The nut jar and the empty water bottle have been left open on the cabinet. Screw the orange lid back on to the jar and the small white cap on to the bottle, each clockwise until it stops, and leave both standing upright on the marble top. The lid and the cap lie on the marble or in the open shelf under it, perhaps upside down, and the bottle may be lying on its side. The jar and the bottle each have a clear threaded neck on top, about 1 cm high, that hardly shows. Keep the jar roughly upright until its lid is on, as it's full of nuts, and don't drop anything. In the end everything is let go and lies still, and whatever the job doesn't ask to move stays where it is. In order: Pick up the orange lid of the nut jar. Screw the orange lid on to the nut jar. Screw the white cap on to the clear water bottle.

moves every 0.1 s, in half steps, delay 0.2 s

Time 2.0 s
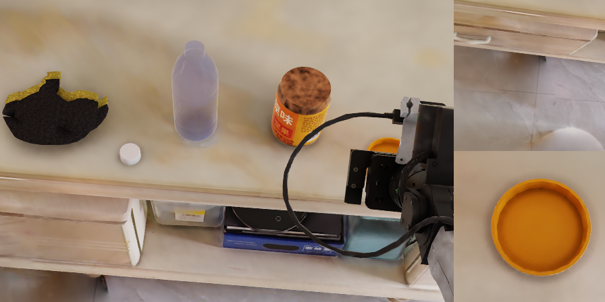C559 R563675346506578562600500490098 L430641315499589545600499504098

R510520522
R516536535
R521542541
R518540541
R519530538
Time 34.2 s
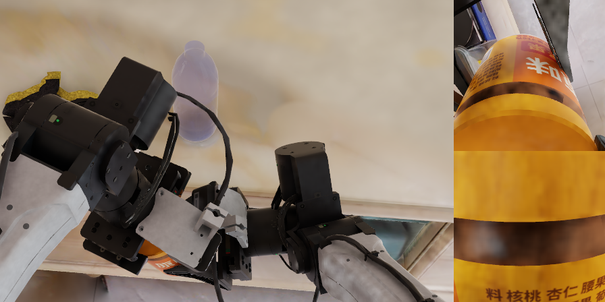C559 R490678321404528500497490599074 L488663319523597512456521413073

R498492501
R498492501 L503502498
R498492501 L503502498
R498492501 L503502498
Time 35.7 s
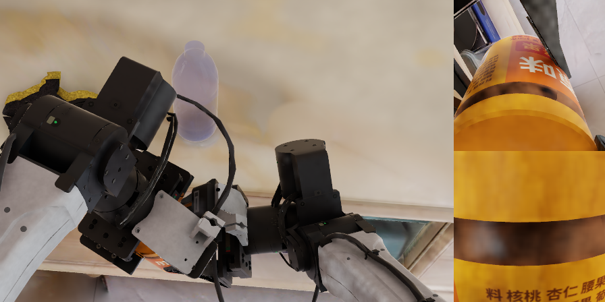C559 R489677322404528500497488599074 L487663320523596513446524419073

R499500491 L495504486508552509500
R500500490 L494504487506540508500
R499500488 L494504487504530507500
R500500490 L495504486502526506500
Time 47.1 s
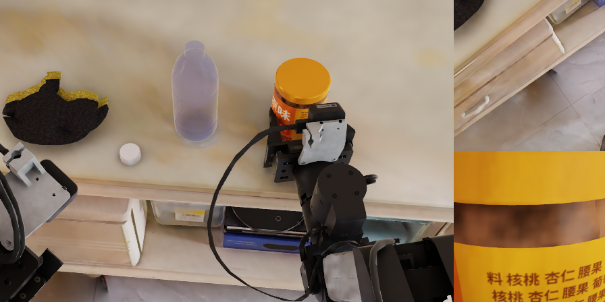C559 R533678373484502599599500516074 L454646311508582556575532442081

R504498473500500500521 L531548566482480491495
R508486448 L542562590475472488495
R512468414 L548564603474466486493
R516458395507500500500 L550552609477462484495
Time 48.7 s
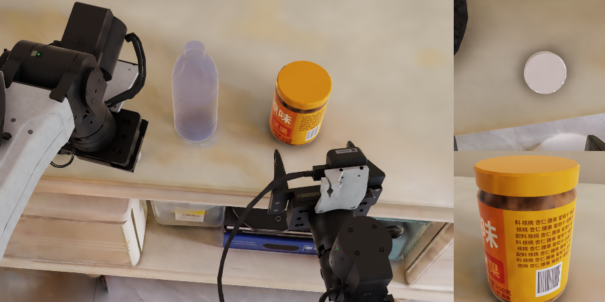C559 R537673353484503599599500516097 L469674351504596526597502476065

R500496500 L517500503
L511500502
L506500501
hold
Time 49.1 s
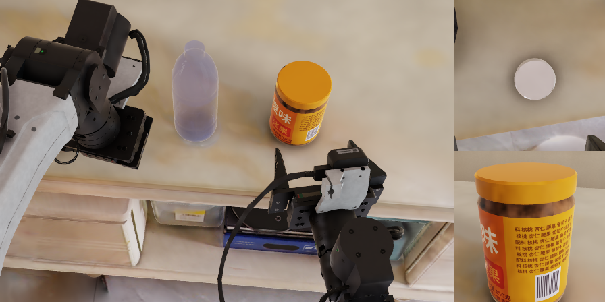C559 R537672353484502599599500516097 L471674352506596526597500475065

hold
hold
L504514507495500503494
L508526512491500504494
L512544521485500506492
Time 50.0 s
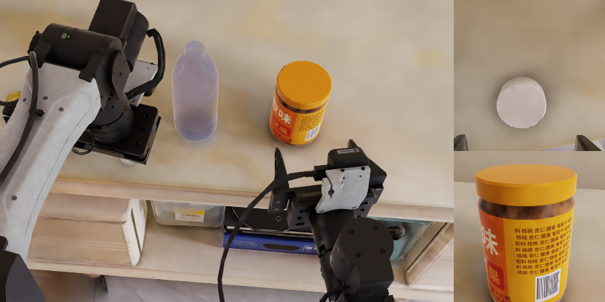C559 R537672353484502599599500516097 L474683356504599514597500475054

L501520516493500504500
L498512508
L496506505
L497500502
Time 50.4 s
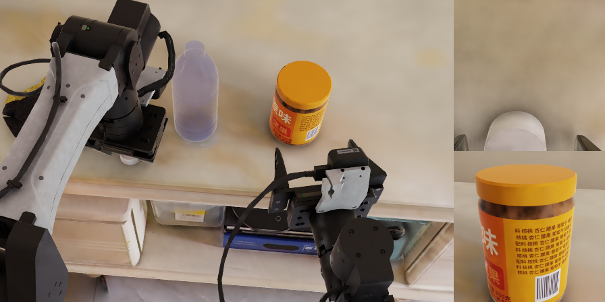C559 R537672353484502599599500516097 L475687358502600508597500475054

L497500502
L496502501
L497504499
L497504499498500501494
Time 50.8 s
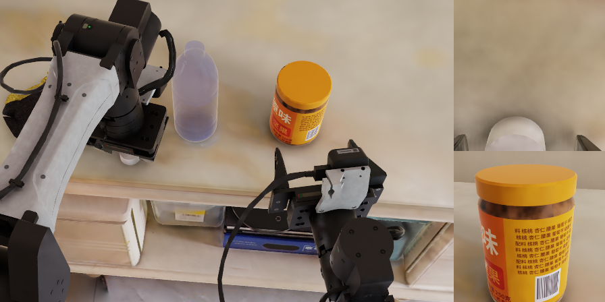C559 R537672353484502599599500516097 L475686358502600508597500475054

L497504499498500501494
L497502499498500501488
L498500501500500500488
L498498501502500499488
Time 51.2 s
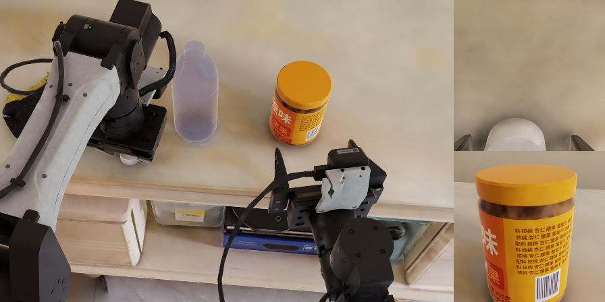C559 R537672353484502599599500516097 L475687358502600507597500475044

L498496501503500501488
L498498501502500499488
L498498501502500499488
L500498500500500500488
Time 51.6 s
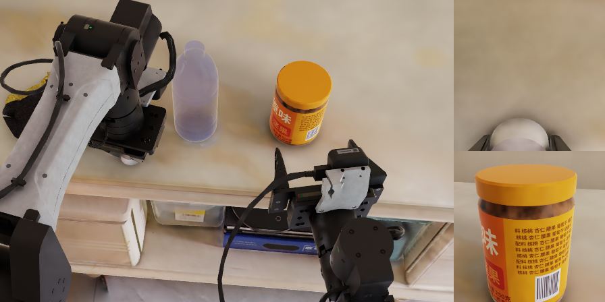C559 R537672353484502599599500516097 L474687358502600507597500475029

L499498498500500500494
L499498498500500500494
L499498498500500500494
L499498498500500500504
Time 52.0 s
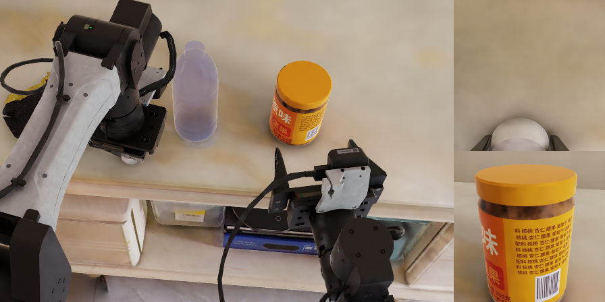C559 R537672353484502599599500516097 L475687358502600507597500475028

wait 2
R477490499499494498500 L499474498509500496500
R453480495499488498500 L499448498518500495500
R410456491500476500500 L506408477527484486500
R380418490508468502500 L510372454531468479500
R373398492515468504500 L519360424525444466500
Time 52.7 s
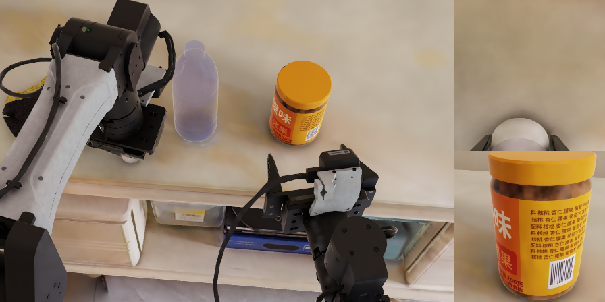C559 R531675352479509597598500521097 L474684358503599513597500476028

R381400492513470505500 L530368405518428456500
R405422492509476503500 L537394395507416449500
R425430493509482503500 L539412394497408446500
R456442496511488505500 L539420397493404444500
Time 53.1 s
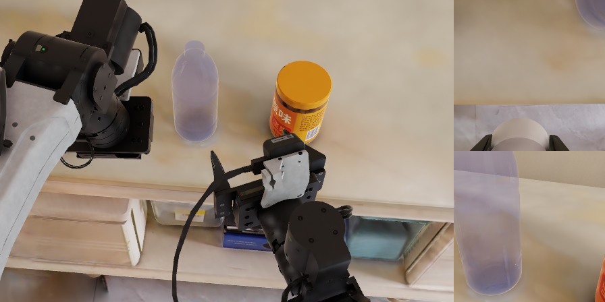C559 R511666351462507592593500538097 L477662344513594530599485504028

R476450497509494503500 L534422397492402442500
R489460498508496504500 L531420392492400442500
R491460497508498504500 L528418392492398442500
R491460497508498504500 L522424398490404446500
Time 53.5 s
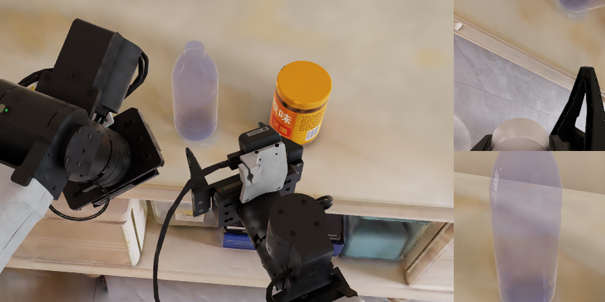C559 R507663351459506591591500541097 L483648327523589539580460545028

R491460497508498504500 L513432409491406451500
R493464497507498503500 L506448433491420462500
R497478499 L502454453496432469500
R497492499 L495464482501450480500
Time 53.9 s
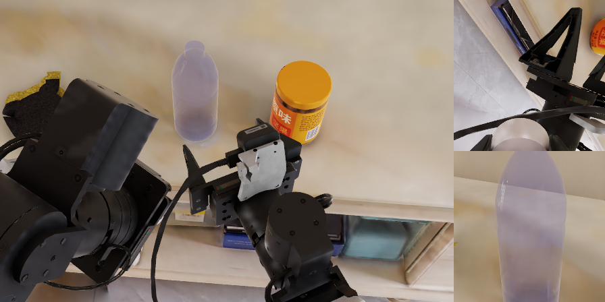C559 R506659351458503591591500542097 L489637310527585545544448573028

L491472497504468488500
L488478503505480494500
L491480501505488497500
L493482500506492498500
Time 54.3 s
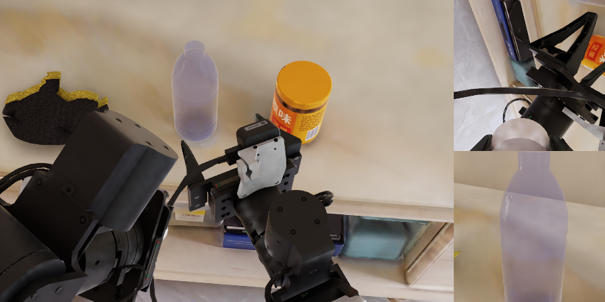C559 R505658350458503591591500542097 L489635307524584548526447581028

L494482499504496499500
L496486501
L497490499
hold
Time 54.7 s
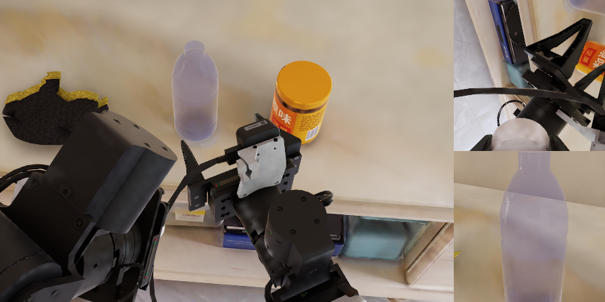C559 R505658350458503591591500542097 L488633307523583550523445580028

hold
hold
R495502518
R488504535
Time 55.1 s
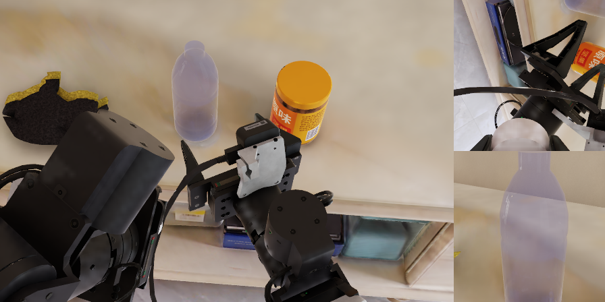C559 R505658350458503591591500542097 L488632307523583551523445580028

R479514558
R475532570
R475534577496500498495
R475526577497500499495
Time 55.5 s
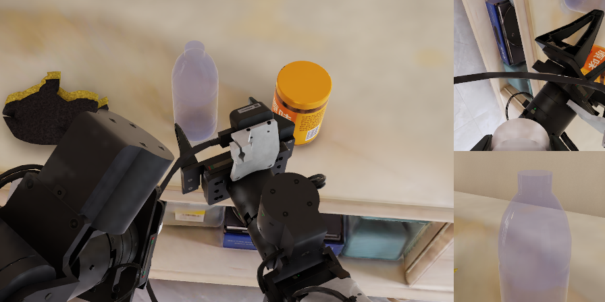C559 R502657358458501591591500542097 L488632307523583551523445580028

R477524569497500499491
R478526561497500499494
R485530549496500498494
R490534538493500497500
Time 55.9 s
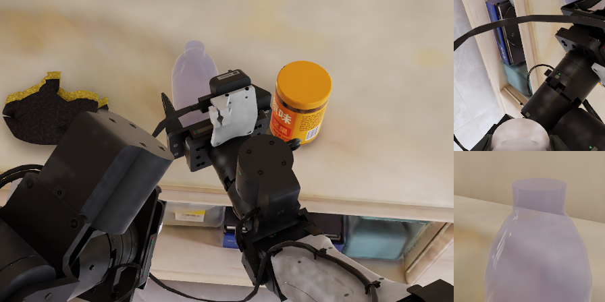C559 R497656369458499591591500542087 L488632307523583551523445580028

R498536526492500496500
R501532516493500497500
R502534511493500497500
R502536511493500497500
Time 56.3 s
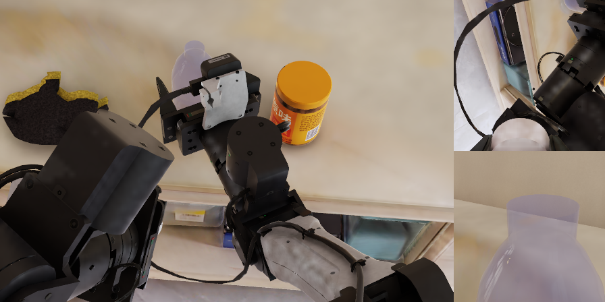C559 R495656372458499591591500542084 L488632307523583551523445580028

R504536509493500497500
R504536509493500497500
R503530508495500496460
R506518505497500499460
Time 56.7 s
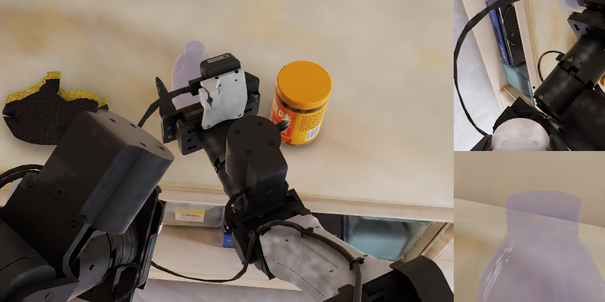C559 R495658373458501591591500542084 L488632307523583551523445580028

R507508503499500498460
R507508503499500498460
R507508503499502498460
R505508504498502501460
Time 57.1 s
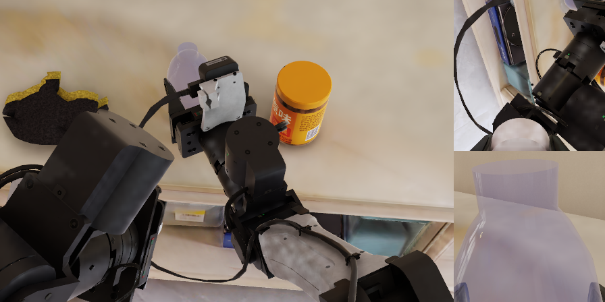C559 R494660373457502590590500543060 L488632307523583551523445580028

R504506502
R504506502
R503506501
R503506501
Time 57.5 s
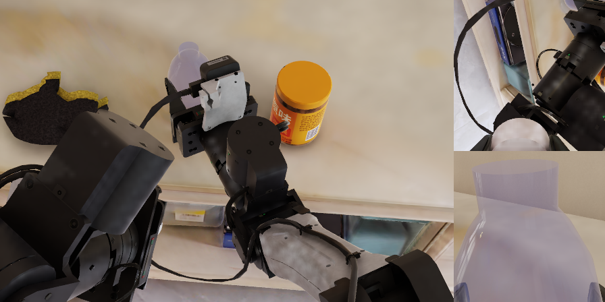C559 R495660373457502590590500543060 L488632307523583551523445580028

R503506501
R503506501
R500506500
R500506500
R500506500
R500506500
R500506500
R500506500
R500506500
R502488499
R502470496
R503440479502498496490
R505414461507496496490
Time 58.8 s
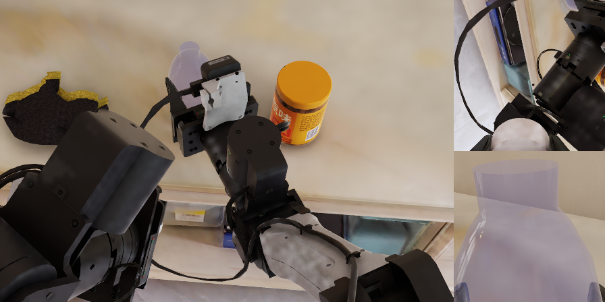C559 R495660374457503590590501543060 L488632307523583551523445580028

R504414417516490492490
R498414380528482488490
R492430356535476484490
R479442348539472483490
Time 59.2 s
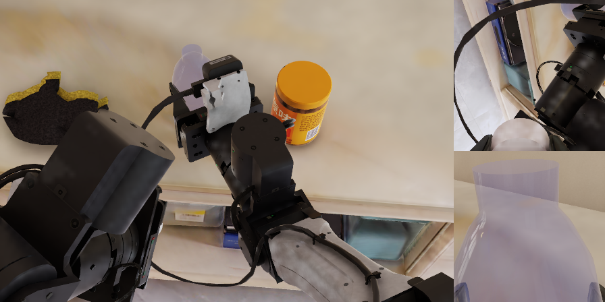C559 R498657366457508590590496544060 L488632307523583551523445580028

R469462344544468475490
R469474347547466470490
R466478361554466466490
R464480372560468464490
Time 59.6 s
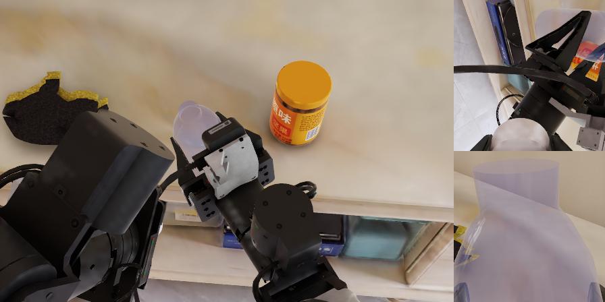C559 R497656344446499584582477552060 L488632307523583550523445580028

R465480395555472467490
R469482412547476470490
R477470441536482483490
R482460456527486494490
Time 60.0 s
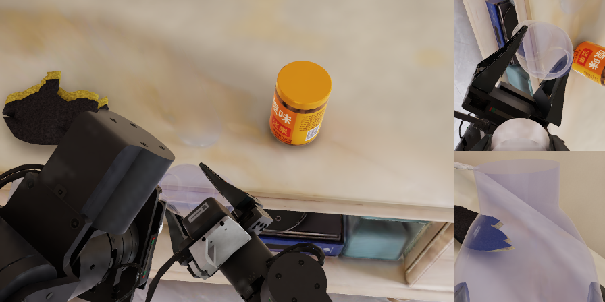C559 R494660330435493576569451554060 L488632307523583550523445580028

R488458467520490501490
R489460469515490504490
R488462472513490505490
R488460472512490507490
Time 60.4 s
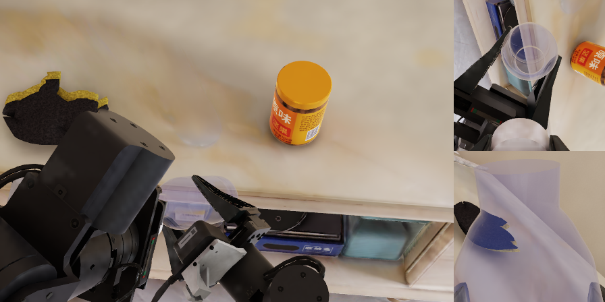C559 R493660328433492574565445552060 L488632307523583550523445580028

R491468477511492505490
R495480486505496504490
R498494494
hold
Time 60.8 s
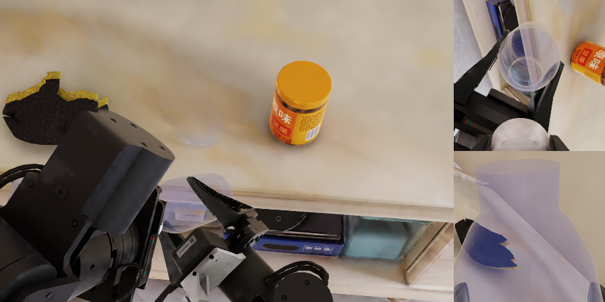C559 R492655325431486571564443552060 L488632307523583550523445580028

hold
hold
L498510508503500498500
L496520515
L491534518503500498500
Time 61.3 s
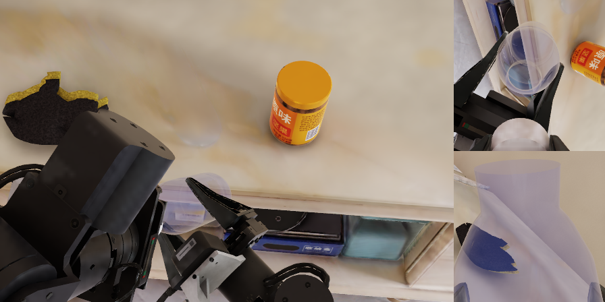C559 R491655324431486571564443552060 L488632308524583551523444580028

L484538516502500499500
L484536516503500498500
L486536515
L490538514
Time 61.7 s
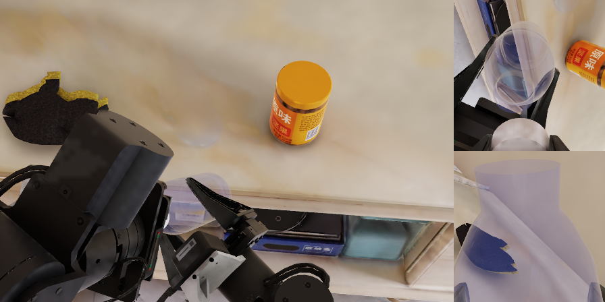C559 R491655324431486571564443552060 L489636311526581553523441578028

L496538515
L497536514
L497536514
L496534512
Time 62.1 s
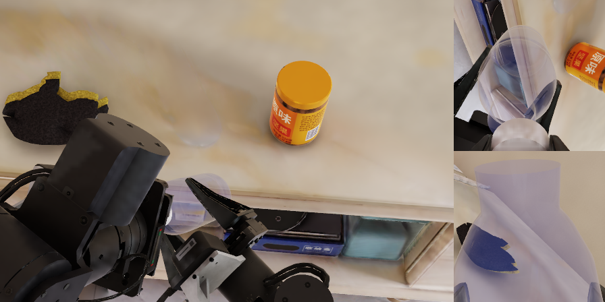C559 R491655324431486571564444552060 L490640314527580554523440577028

R497490499 L497532509
R496488498 L495530506
R493488497506496501490 L493530504
R492488496506494501490 L492530503
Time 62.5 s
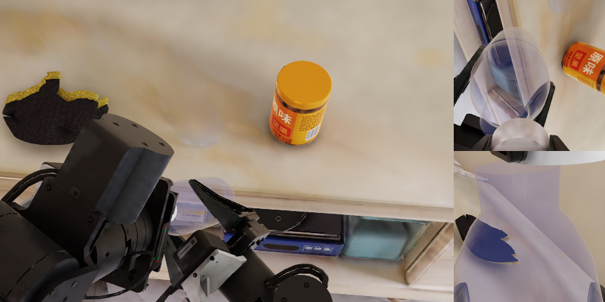C559 R492657325432488573565444552060 L491641315528579555523439576028

R492488496506494501490 L492530503
R492488496504494499490 L492530503494498502500
R492488496504494499490 L493526504
R491488494504494499490 L501518504
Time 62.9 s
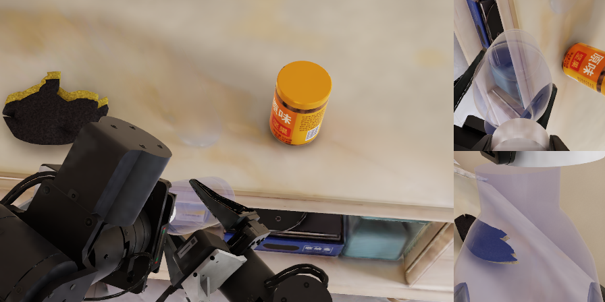C559 R493657325432488573565444551060 L489643315527579555522440577028

R494492499 L504506502
R494492499 L504506502
R494492499 L504506502
R496492498 L503504501
R496490498 L503502501
